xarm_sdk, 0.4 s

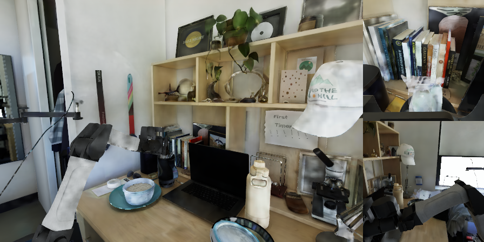R 571 252 198, 89 39 -24, 40 -91 1, 48. Camera 9 -559 517, 65 75 -13, 76 -65 -1
arm.set_servo_cartesian([571.3, 252.0, 198.3, 178.6, -76.3, 25.2])
arm.set_gripper_position(557)

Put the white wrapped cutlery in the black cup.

arm.set_servo_cartesian([576.3, 251.9, 188.2, 179.6, -77.9, 23.7])
arm.set_gripper_position(126)
